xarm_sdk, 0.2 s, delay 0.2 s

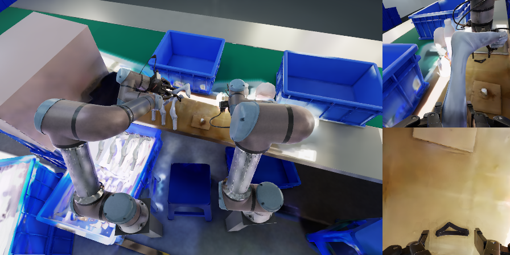R 501 -276 37, -1 -10 -99, 99 -14 0, 65. L 615 72 196, 12 -79 -60, -98 -2 -18, 36. Camera -180 22 1066, 53 -3 -85, -7 -100 -1
right.set_servo_cartesian([500.5, -276.2, 36.8, 179.9, 5.9, 81.9])
right.set_gripper_position(630)
left.set_servo_cartesian([615.1, 72.0, 195.8, -163.4, -51.0, -102.0])
left.set_gripper_position(354)

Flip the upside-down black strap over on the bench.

right.set_servo_cartesian([502.1, -278.7, 30.1, 180.3, 5.9, 80.7])
right.set_gripper_position(635)
left.set_gripper_position(194)
